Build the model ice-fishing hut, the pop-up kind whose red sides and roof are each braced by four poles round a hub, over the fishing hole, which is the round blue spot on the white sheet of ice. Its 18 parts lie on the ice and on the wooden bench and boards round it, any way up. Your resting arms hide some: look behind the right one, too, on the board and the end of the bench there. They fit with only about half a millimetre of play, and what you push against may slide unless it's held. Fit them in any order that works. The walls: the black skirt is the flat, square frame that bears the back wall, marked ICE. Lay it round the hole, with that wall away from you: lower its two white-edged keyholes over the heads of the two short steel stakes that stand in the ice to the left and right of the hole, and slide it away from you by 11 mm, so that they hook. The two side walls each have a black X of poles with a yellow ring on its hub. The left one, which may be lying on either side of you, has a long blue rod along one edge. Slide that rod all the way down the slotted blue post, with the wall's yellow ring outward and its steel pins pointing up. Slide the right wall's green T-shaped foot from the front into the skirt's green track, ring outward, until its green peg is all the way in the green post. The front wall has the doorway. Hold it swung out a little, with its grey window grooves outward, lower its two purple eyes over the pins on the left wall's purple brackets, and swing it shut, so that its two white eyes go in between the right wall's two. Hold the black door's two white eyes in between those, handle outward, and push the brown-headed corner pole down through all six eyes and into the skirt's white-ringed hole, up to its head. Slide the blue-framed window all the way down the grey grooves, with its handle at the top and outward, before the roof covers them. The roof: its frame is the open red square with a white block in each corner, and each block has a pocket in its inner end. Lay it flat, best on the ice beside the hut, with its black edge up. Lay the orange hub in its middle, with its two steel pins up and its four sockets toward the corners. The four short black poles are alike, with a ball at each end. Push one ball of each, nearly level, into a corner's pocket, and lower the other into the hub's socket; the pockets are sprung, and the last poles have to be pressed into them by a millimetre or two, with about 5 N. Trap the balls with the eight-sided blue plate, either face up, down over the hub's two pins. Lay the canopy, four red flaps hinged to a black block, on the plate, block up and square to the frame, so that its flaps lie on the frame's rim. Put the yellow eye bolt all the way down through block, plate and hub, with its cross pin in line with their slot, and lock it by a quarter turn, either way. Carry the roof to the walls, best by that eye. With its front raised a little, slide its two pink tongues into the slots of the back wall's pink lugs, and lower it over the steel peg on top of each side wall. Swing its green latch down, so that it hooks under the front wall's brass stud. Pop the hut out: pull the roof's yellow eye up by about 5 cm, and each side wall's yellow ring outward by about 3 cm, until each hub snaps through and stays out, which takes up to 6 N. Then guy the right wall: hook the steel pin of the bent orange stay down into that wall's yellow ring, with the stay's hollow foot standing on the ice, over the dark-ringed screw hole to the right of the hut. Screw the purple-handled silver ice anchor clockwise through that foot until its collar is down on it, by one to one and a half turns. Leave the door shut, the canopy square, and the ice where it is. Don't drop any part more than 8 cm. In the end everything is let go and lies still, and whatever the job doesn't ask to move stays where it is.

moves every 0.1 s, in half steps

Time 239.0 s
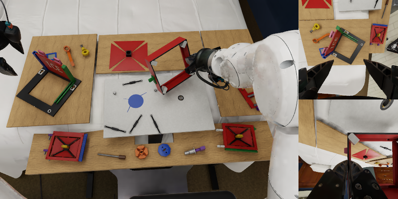C564 R538646368466568564417511445003e546543278 L394627344500600500506500400083e420553270

R508500498489454469498
R510504496488456467498e504508510
R506504498488458467498e506508510
R504504498485460469498
R504508498484460465498
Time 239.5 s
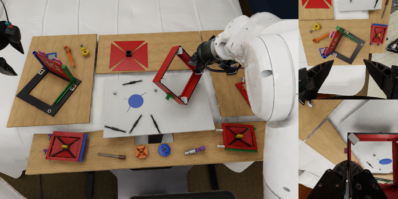C564 R539648364467587536455519413003e544546281 L394627344500600500506500400083e420553270

R508510498482462461498
R506512496482464459498e487524517
R504514496482466459498e489524518
R498516496480468461498
R500520496480470457498
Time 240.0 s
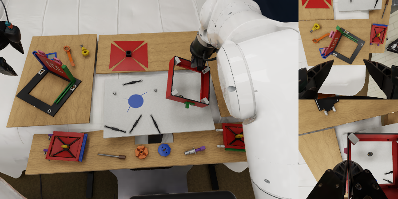C564 R542651362492599514487513402003e539553284 L394627344500600500506500400083e420553270

R502528494482474453498
R504534494484476451498e469550519
R502554496488482463498e489548523
R492570498491488482498
R496548496494496492498
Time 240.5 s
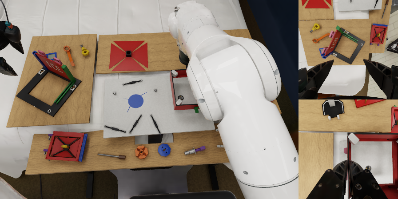C564 R543663360525597502506500400003e532565290 L394627344500600500506500400083e420553270

R498516500
R500498506
hold
hold
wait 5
R500512502
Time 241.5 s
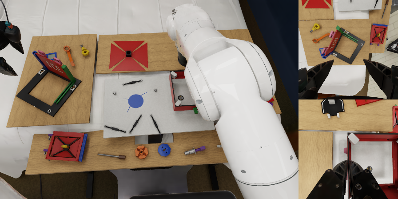C564 R543665361526597502507500400003e532567290 L394627344500600500506500400083e420553270

R502520504500498498498
R502524502
R502514502e524500509
R500512502e527496511
R492512502
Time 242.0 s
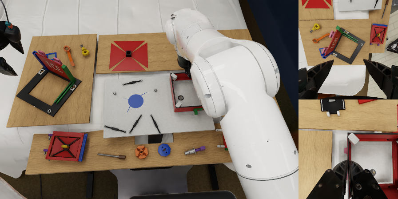C564 R543669361527596502507500400003e535569292 L394627344500600500506500400083e420553270

R494514502
R500514502
R500512502e522500509
R500512500e524498509
R494508498
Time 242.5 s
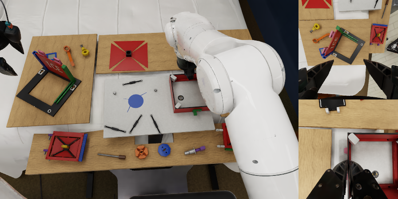C564 R543672361527596502507500400003e538570294 L394627344500600500506500400083e420553270

R496504500
hold
hold
hold
R500500500502500500514
R500500498502500500511
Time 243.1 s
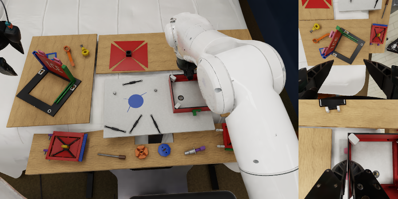C564 R543672362527596503507501400009e538570294 L394627344500600500506500400083e420553270

R498500498500500500507
hold
hold
hold
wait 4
R494478500
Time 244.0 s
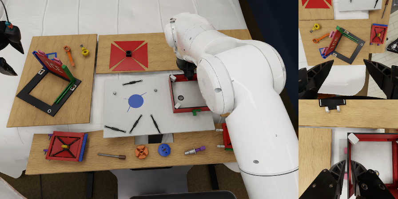C564 R543671361527596502507500400013e538569293 L394627344500600500506500400083e420553270

R488456497
R486420501
R486398501
R490382506502500500526e513446477
R496376506502500500526e519450477
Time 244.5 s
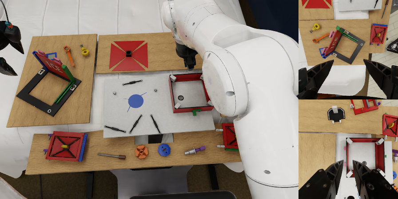C564 R540650360527596501507499400031e538560289 L394627344500600500506500400083e420553270

R498376506504500502537
R500376506504500500525
R502424506502500500513
R504472508
R506500500
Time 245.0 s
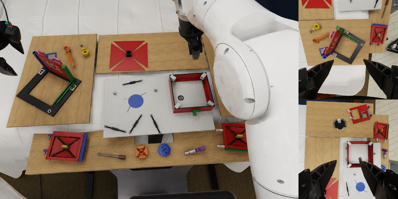C564 R539631361526596502507500400062e540554285 L394627344500600500506500400083e420553270

R506500500
R506500500
R506500500
R506500500
R504498500
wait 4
R498504496498498500500e502500500
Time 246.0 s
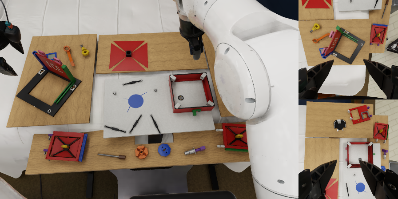C564 R540631361527596502507500400062e540553285 L394627344500600500506500400083e420553270

R493516484494492502500e506496498
R480534463486484505500e512492499
R467546442480474507500e518488497
R451552426478466509500e522486495
R436550409475456511500e526482493
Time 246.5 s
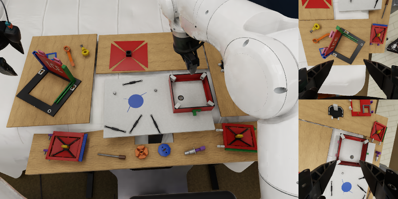C564 R535640351524597495525489404062e543552285 L394627344500600500506500400083e420553270

R423544394475446515500e530480491
R409532384477438517500e534480492
R402516375479430519500e537480490
R398500371483424521500e537480488
R404486371491422522500e539478486
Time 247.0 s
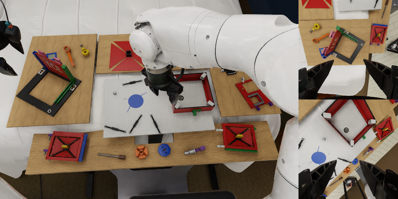C564 R512646319515598489580481443062e553546282 L394627344500600500506500400083e420553270

R412474374495420522500e539480484
R424466378499422522500e537482484
R437464391505428520500e535484484
R452464406507436516500e531486485
R464468422507448514500e525488487
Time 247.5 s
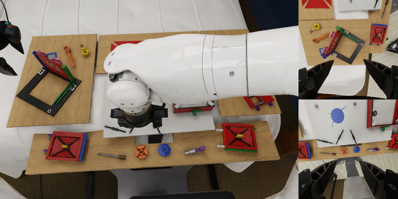C564 R496639292504600497600496502062e561542279 L394627344500600500506500400083e420553270

R477474443506462510500e519492489
R488484465504476506500e512496495
R493494486502490504500e506498498
R496498496
hold
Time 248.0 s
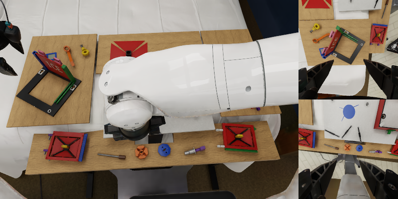C564 R493636286500600500599500516062e563541278 L394627344500600500506500400083e420553270

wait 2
R500528498
R500560500
R504578496
R504548496
R504548496
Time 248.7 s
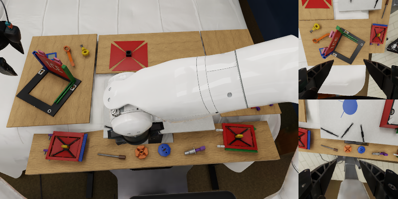C564 R493648286499600500599501516062e560545281 L394627344500600500506500400083e420553270

R500564500
R506578494
R504548496
R504548496
R500560500
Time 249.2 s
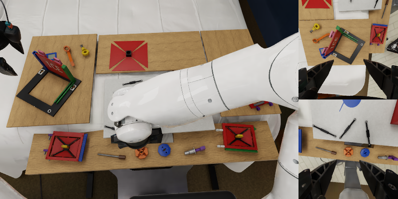C564 R493662286499600501599501517062e555550286 L394627344500600500506500400083e420553270

R504568498
R504548498
R502538498
R500536500
R502534500
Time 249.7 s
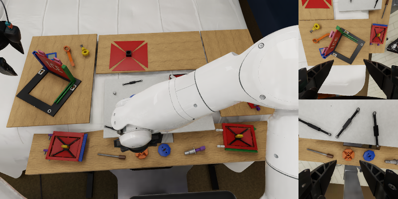C564 R493673286500600500599500517062e550556289 L394627344500600500506500400083e420553270

R502526500
R502522500
R500518500
R500516500
R500514502
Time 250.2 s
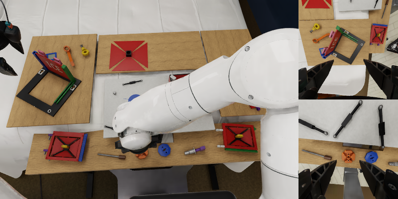C564 R493677286500600500599500517062e548558291 L394627344500600500506500400083e420553270

R502514502
R502516502
R500512500
R500506500
hold
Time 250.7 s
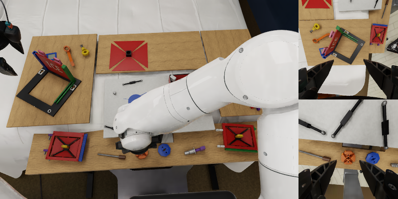C564 R493680286500600500599500517062e547560292 L394627344500600500506500400083e420553270

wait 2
R502518500
R502532500
R504532496
R502526498
R502522498
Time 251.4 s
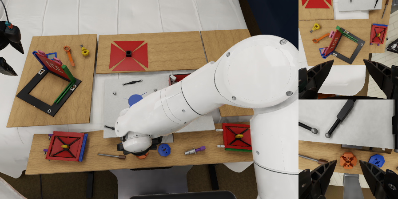C564 R494686286500600500599500516062e545563293 L394627344500600500506500400083e420553270

R502520500
R502516498e484506499
R500512500e486502497
R502510500
R500512500
